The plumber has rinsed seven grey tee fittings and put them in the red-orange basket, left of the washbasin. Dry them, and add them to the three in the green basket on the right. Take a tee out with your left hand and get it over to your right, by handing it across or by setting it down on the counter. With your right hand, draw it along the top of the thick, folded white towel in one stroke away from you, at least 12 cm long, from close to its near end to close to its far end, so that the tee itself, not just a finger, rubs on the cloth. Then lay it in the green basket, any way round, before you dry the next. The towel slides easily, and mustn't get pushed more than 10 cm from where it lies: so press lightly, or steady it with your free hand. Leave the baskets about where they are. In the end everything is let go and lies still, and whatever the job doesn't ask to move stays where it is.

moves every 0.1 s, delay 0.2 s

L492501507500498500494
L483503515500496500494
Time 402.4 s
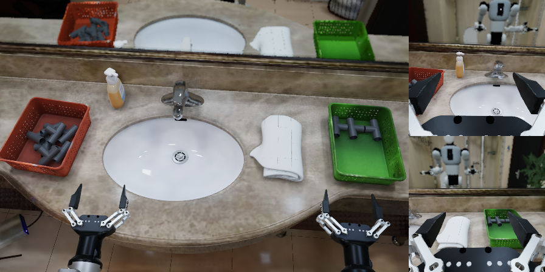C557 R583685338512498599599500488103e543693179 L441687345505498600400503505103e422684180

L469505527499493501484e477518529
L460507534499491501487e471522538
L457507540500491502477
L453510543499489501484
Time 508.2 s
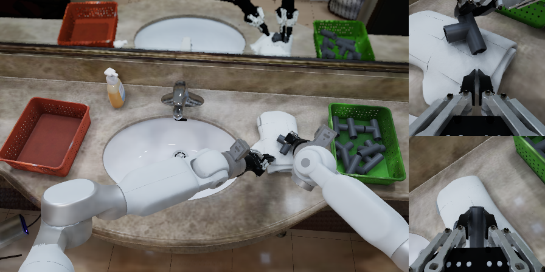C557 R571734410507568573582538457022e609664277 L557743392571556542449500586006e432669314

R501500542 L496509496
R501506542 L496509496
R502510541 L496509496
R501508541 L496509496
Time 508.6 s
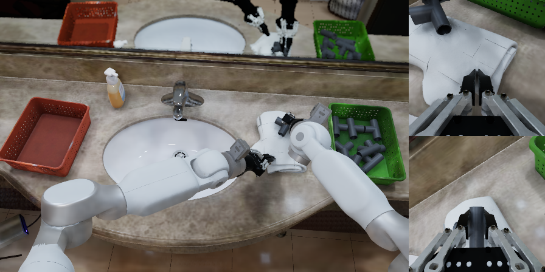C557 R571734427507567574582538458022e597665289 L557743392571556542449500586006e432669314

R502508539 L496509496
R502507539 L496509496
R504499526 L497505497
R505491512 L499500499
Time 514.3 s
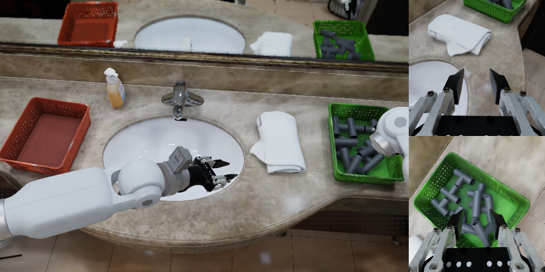C557 R630714389534583544551523417046e620656266 L520711364570558541449500586040e385651299

R499501499
R499502499
R499502499
R500501499
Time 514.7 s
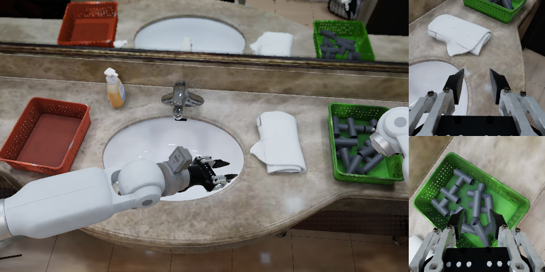C557 R630714389534583544551523417046e620656266 L520711364570558541449500586040e385651299

R500501499
hold
hold
hold
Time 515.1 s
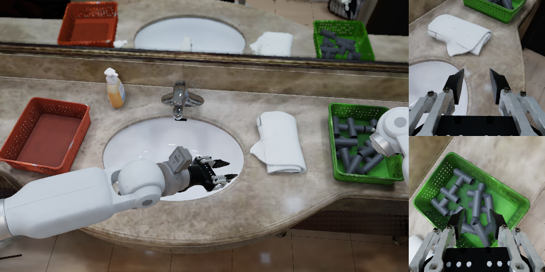C557 R630714388534583544551522417046e620656266 L520711364570558541449500586040e385651299

hold
hold
hold
hold
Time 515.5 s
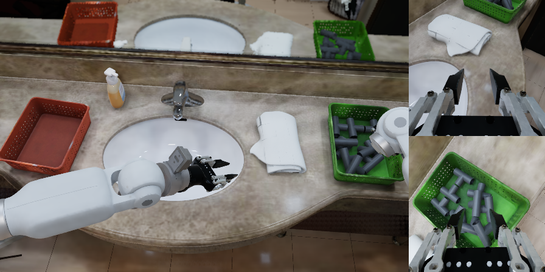C557 R630714388534583544551522417046e620656266 L520711364570558541449500586040e385651299

done
